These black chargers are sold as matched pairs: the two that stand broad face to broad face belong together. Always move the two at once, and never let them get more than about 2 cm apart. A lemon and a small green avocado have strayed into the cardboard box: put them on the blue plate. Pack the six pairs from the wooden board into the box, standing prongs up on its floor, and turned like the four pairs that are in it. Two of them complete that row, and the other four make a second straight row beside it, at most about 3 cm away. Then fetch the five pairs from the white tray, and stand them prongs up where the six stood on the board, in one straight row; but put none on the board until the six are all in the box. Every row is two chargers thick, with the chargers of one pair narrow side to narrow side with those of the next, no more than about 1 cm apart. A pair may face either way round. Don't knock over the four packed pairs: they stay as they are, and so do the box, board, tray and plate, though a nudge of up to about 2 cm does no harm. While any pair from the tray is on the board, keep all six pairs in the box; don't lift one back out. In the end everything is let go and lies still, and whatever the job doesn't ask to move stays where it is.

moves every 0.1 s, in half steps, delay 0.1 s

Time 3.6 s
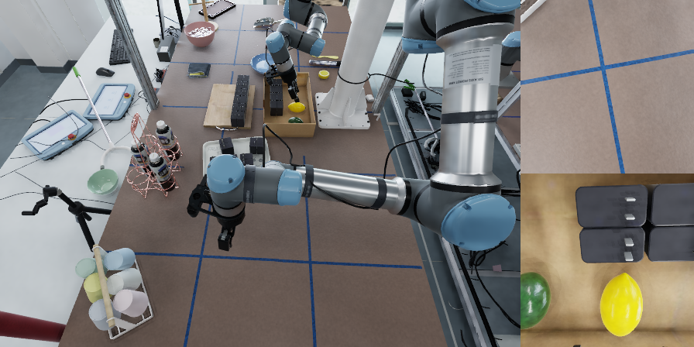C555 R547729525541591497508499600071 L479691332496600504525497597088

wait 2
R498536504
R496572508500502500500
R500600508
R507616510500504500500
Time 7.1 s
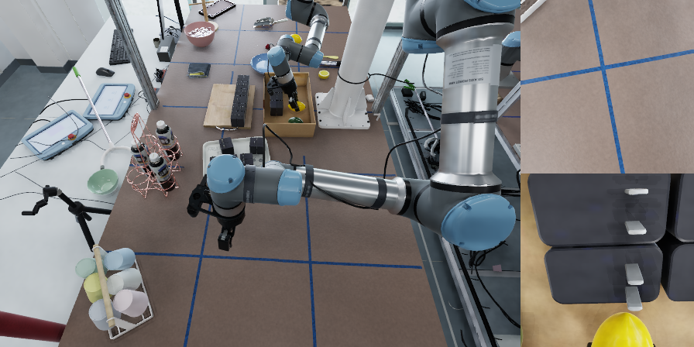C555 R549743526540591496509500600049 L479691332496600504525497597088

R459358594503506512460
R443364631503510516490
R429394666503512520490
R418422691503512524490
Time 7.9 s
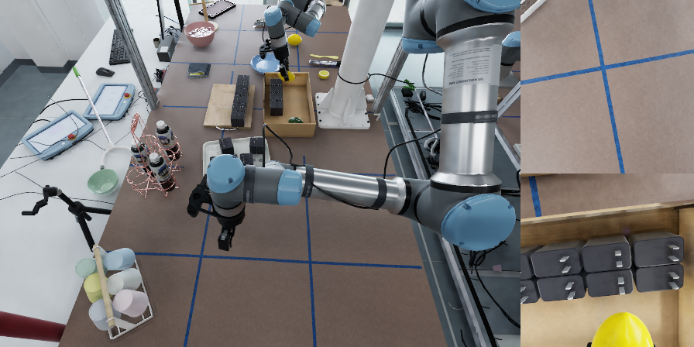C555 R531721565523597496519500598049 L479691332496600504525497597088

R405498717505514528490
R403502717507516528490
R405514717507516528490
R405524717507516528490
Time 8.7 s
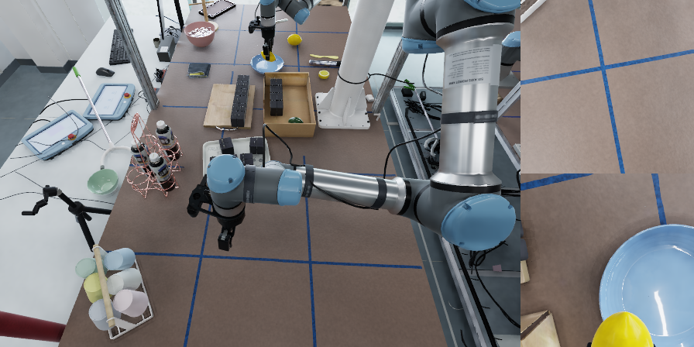C555 R510729612502600499530500596049 L479691332496600504525497597088

R479564555502504506490
R490542531
R495524516
R498514508
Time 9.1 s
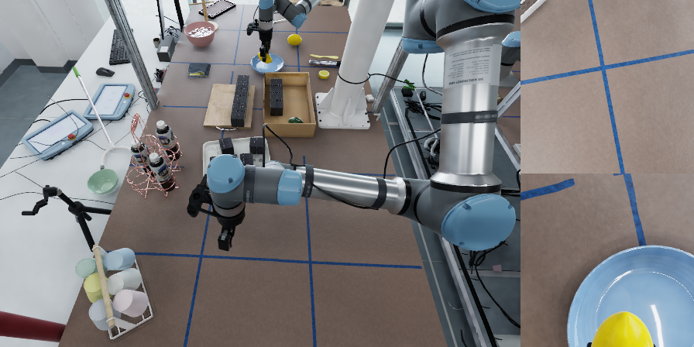C555 R508734617500600500531500595049 L479691332496600504525497597088

R500508506
R502506504
R502504502
hold
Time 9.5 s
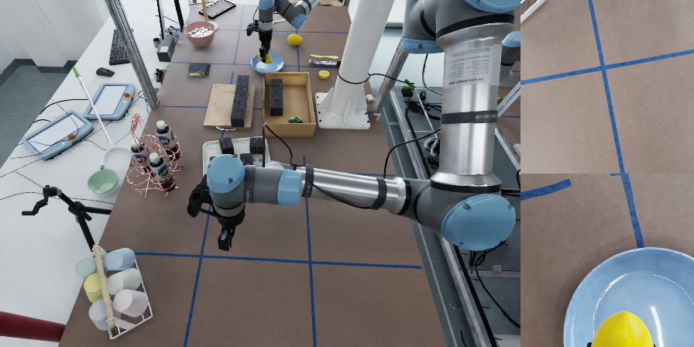C555 R508735617500600500531500595049 L479691332496600504525497597088

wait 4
R502526500
R504554500
R504568500
R502572500
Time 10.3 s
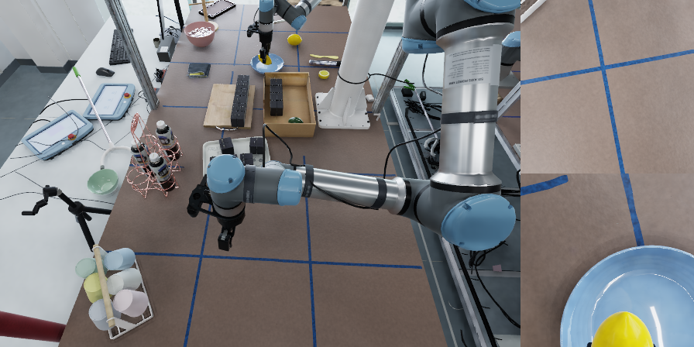C555 R508739617500600500531500595049 L479691332496600504525497597088

R502558500
R500540498
R500524498500500500514
R500512498500500500511
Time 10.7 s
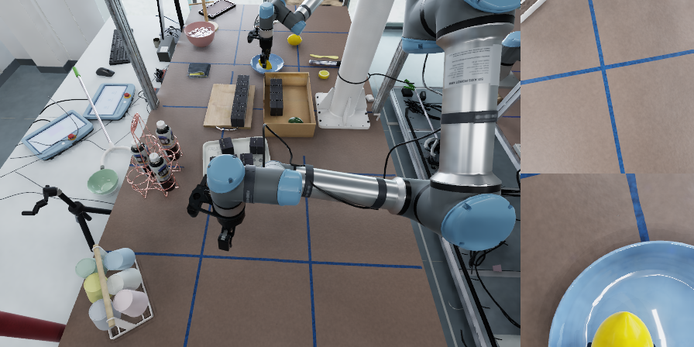C555 R508746617500600500531500595049 L479691332496600504525497597088

R498506498500500500511
R498502498500498500511
R498502498500498500511
hold
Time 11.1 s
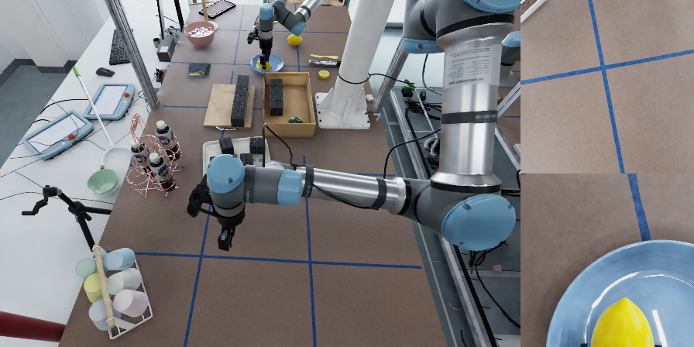C555 R508746617500600500531500595059 L479691332496600504525497597088

hold
hold
hold
hold
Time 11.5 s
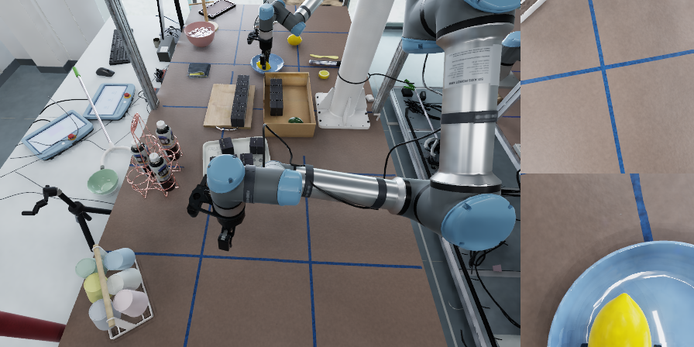C555 R508746617500600500530500595059 L479691332496600504525497597088

R500476500
R500452500
R504398492
R505354484498502500500
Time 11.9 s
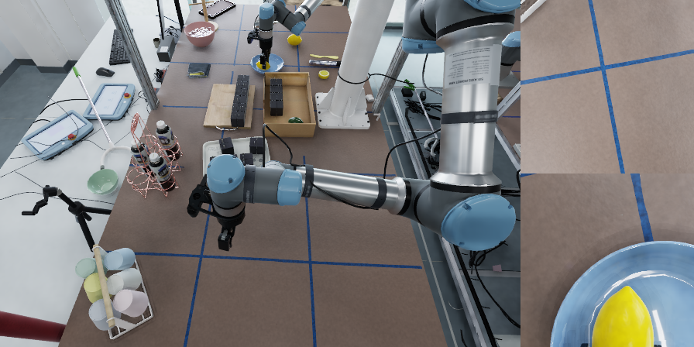C555 R508743617500600500530500595059 L479691332496600504525497597088

R524360431494504494500
R542382380489504491500
R557420331483506487500
R568452300481506485500
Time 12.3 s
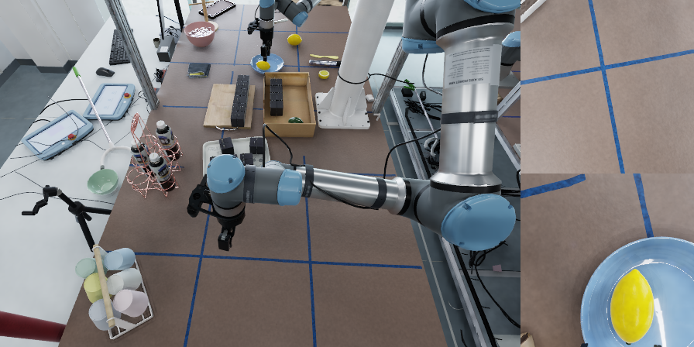C555 R511727607503600497531502595059 L479691332496600504525497597088

R575476282479506483500
R576488274479506481500
R578496272479506481515
R578500270479506481515
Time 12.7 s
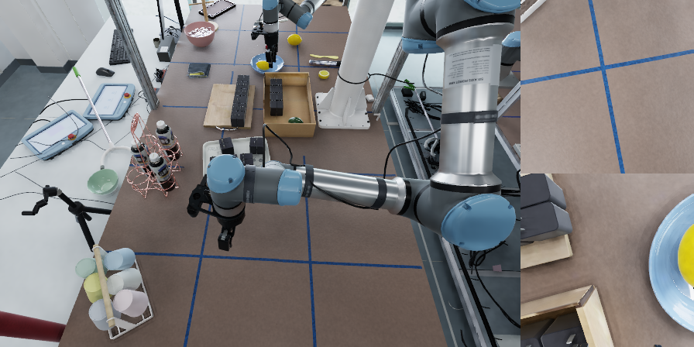C555 R520725581509599488534508594059 L479691332496600504525497597088

R578502270479506481515
R578504268479504481515
R580504268479504481509
R580506268479504483500
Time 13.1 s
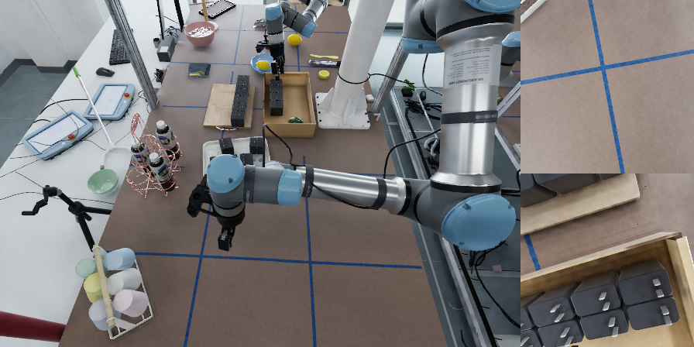C555 R529725553517596479537513592074 L479691332496600504525497597088

R580506266479506483500
R580506266479506483500
R576506276479506483500
R573506286479506483500
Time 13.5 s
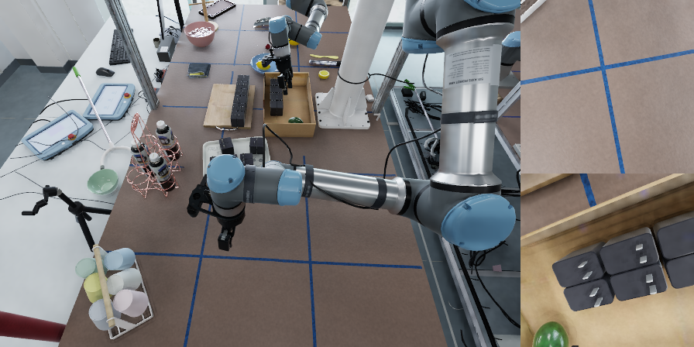C555 R538726525523593471540519590074 L479691332496600504525497597088

R559506325483504487500
R549504361485504489500
R531502408492502492500
R521502445494502496500
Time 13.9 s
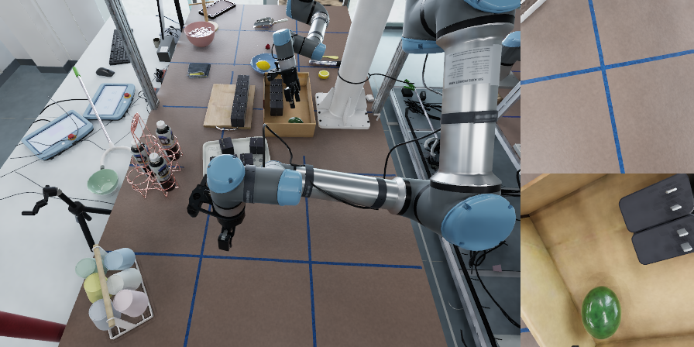C555 R544727505527589464542523588074 L479691332496600504525497597088

R511500471
R507500486
R504500494
hold
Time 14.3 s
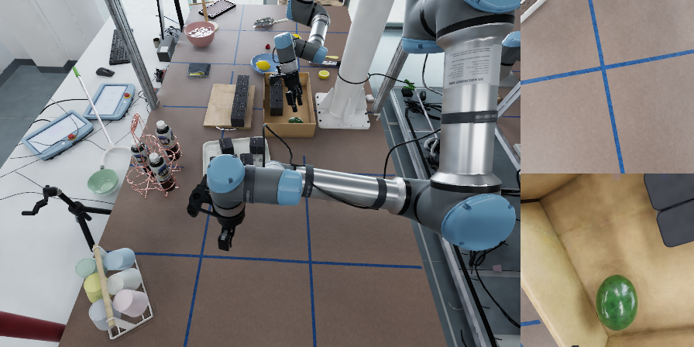C555 R546727501527589463543524587074 L479691332496600504525497597088

hold
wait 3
R492538492
R485576485
R487604477500502500500
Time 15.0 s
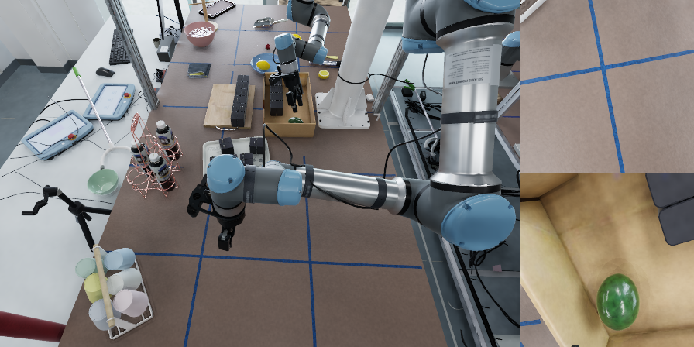C555 R546729501527589462543524587074 L479691332496600504525497597088

R490620470
R499606472
R505588474
R505558482
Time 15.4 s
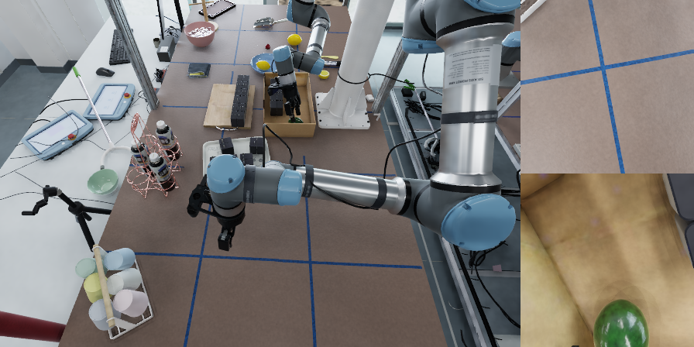C555 R545743497527589462544524587074 L479691332496600504525497597088

R505534488
R504518494
R502508498
R500504498
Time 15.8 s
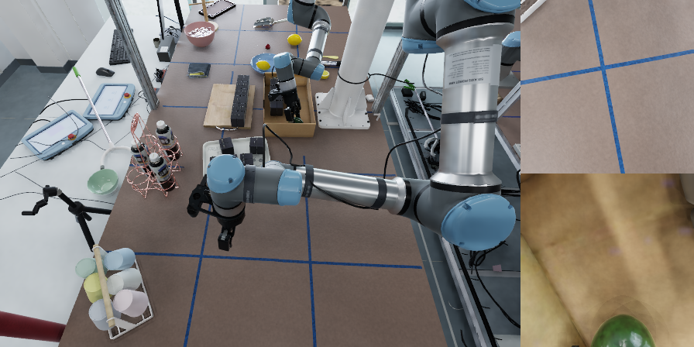C555 R545747496527589462544524587074 L479691332496600504525497597088

hold
hold
hold
hold
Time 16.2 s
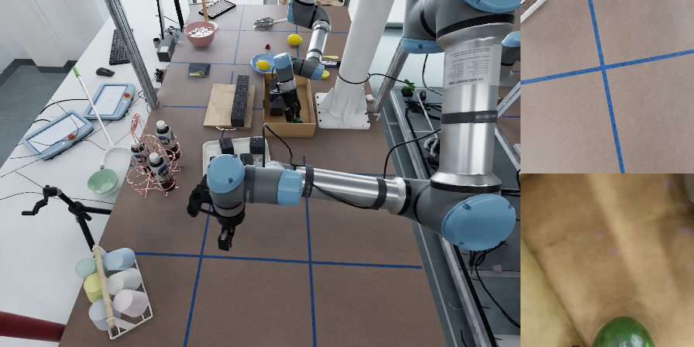C555 R545747496527589462544524587074 L479691332496600504525497597088

hold
R500498502500500500460
R500494502502500500460
R500492502502500500460
R500492502
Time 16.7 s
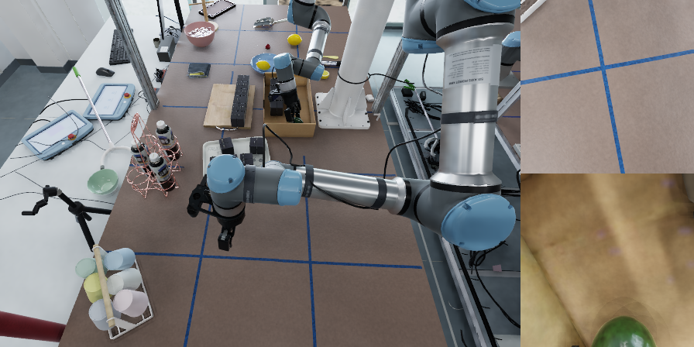C555 R545747496527589462544523587068 L479691332496600504525497597088

R500470502500500500460
R498450504500500500460
R493404526502500500460
R487366553504500502460
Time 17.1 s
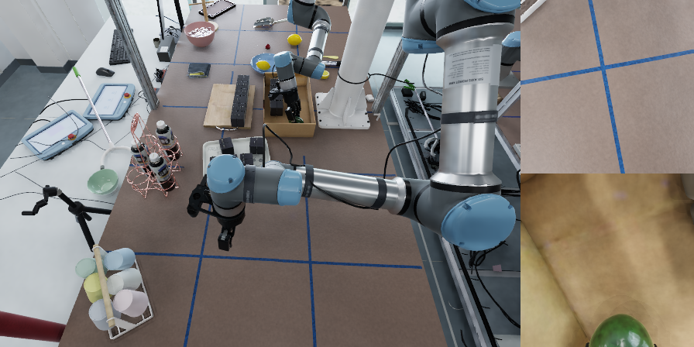C555 R546742496527589463544523587051 L479691332496600504525497597088

R475358599508500506460
R467360640510500507490
R461392678515502509490
R456420703517502511490
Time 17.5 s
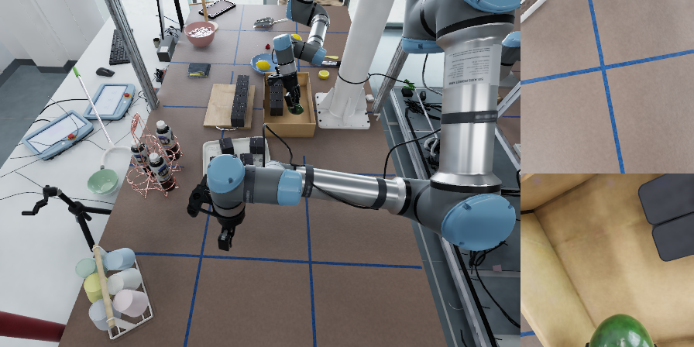C555 R542726508525590466543521588051 L479691332496600504525497597088

R453450719519502513490
R452470727519502513490
R450484731519502513490
R450492733519502513490
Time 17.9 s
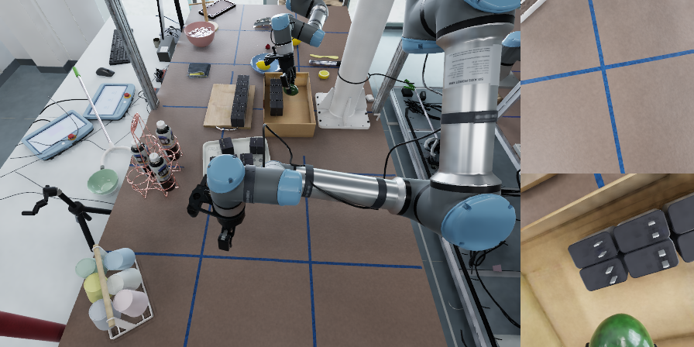C555 R537720534520594472543517589051 L479691332496600504525497597088

R450494735519502513490
R450496735519502513490
R450496735519502513490
R450498735519502513490
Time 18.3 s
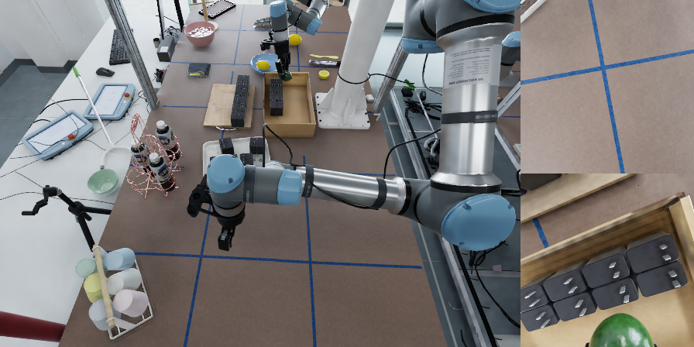C555 R531720562515597479543512590051 L479691332496600504525497597088

R450498733519500513490
R450498733519500513490
R450500733519500513490
R450500733519502515490
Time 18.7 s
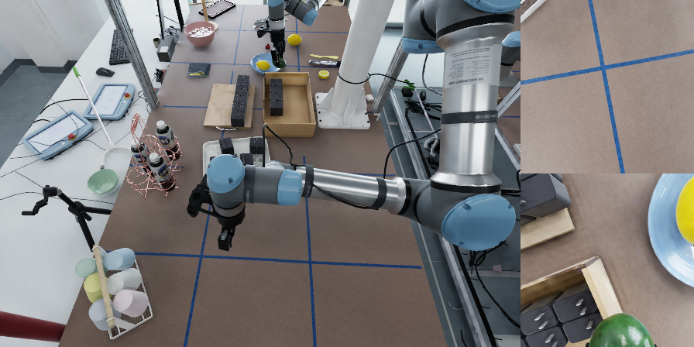C555 R525720590510599487542508590051 L479691332496600504525497597088

R450512731519502515490
R450522731519502513490
R455552709519502513490
R460576688517502511490
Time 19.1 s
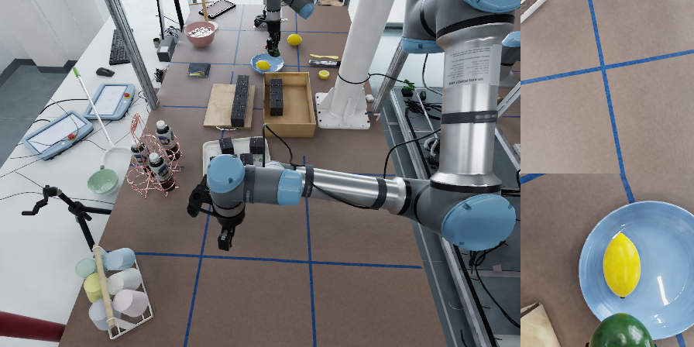C555 R518722617504600495542503590051 L479691332496600504525497597088

R471584640512500507490
R481584597508500506490
R491560559
R496540532
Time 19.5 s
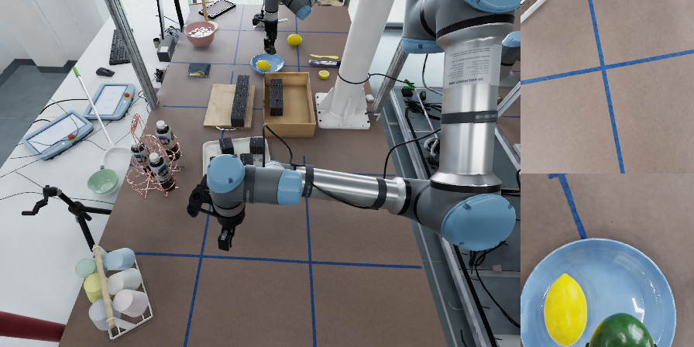C555 R515732633500600500543500590051 L479691332496600504525497597088

R499522516
R500512508
R500506506
R500504504
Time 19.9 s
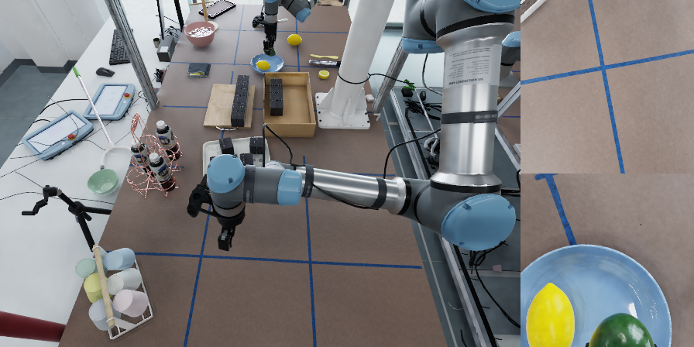C555 R515734635500600500542500591051 L479691332496600504525497597088

hold
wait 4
R502526494
R501552490
R501568490
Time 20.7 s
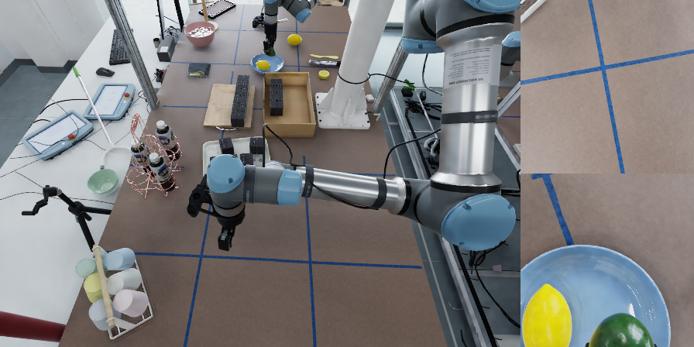C555 R515736635500600500543500590051 L479691332496600504525497597088

R500572492
R500558494
R500540496
R500524496500500500514
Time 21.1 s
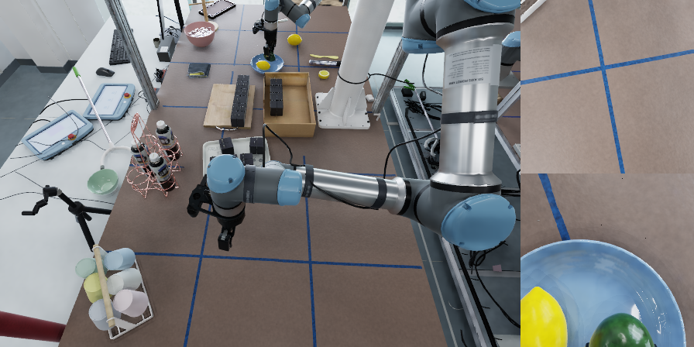C555 R515744634500600500543500590051 L479691332496600504525497597088

R500512498500500500511
R500506498500500500511
R498502498500500500511
R498500498500500500511
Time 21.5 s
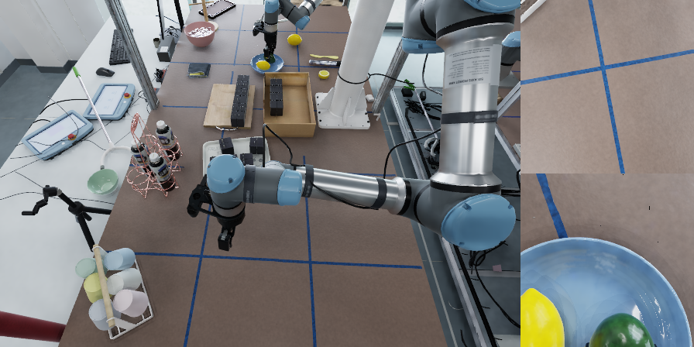C555 R515746634500600501543499590063 L479691332496600504525497597088

hold
hold
hold
hold
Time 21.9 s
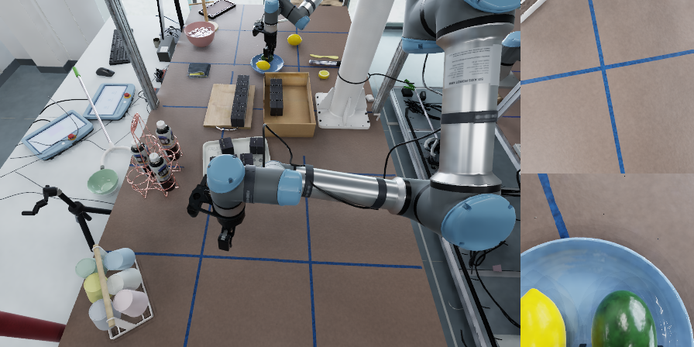C555 R515746634500600500543500590062 L479691332496600504525497597088

R500476500
R500454500
R496400492498504500500
R491358486498508500500
